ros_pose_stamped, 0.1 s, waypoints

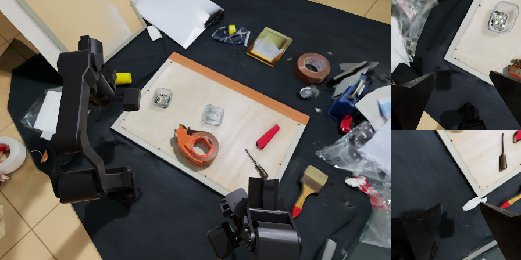R 172 -73 159, 12 16 -98, 95 -30 7, 60. L 134 416 166, 8 10 -99, 70 -71 -2, 86. Camera 50 -28 822, 29 30 -91, 72 -70 0
right_pose: {position: {x: 0.1717, y: -0.0728, z: 0.1593}, orientation: {x: -0.800, y: -0.591, z: -0.098, w: 0.030}}
right_gripper: {position: 0.0603}
left_pose: {position: {x: 0.1337, y: 0.4160, z: 0.1662}, orientation: {x: -0.924, y: -0.377, z: -0.057, w: 0.033}}
left_gripper: {position: 0.0858}

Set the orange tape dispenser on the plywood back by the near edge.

finished: true
